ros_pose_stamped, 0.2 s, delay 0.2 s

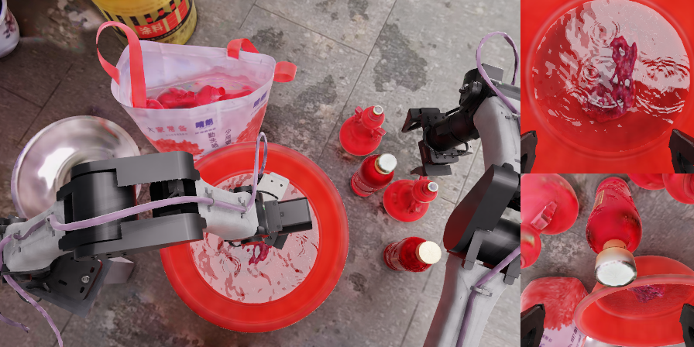R 484 -237 301, -14 27 -95, -87 -50 -1, 90. L 225 12 279, 19 3 -98, -2 -100 -4, 90. Camera 119 -40 1146, 22 9 -97, 39 -92 0
right_pose: {position: {x: 0.4842, y: -0.2372, z: 0.3007}, orientation: {x: -0.856, y: 0.494, z: 0.130, w: 0.083}}
right_gripper: {position: 0.0896}
left_pose: {position: {x: 0.2254, y: 0.0120, z: 0.2791}, orientation: {x: -0.995, y: 0.014, z: -0.097, w: 0.018}}
left_gripper: {position: 0.0896}

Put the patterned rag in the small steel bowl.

right_pose: {position: {x: 0.4768, y: -0.2319, z: 0.2889}, orientation: {x: -0.850, y: 0.500, z: 0.146, w: 0.080}}
left_pose: {position: {x: 0.2267, y: -0.0098, z: 0.1829}, orientation: {x: -0.995, y: 0.003, z: -0.099, w: 0.005}}
